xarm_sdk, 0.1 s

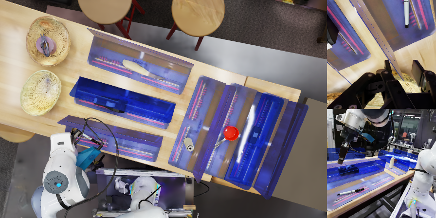R 390 292 178, 17 26 -95, -73 68 6, 37. Camera 650 -110 1101, -16 0 -99, 0 -100 0
arm.set_servo_cartesian([389.7, 292.4, 178.2, 176.2, 17.9, -134.4])
arm.set_gripper_position(363)

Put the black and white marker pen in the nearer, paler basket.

arm.set_servo_cartesian([343.3, 269.3, 167.3, 178.7, 17.1, -129.3])
arm.set_gripper_position(360)
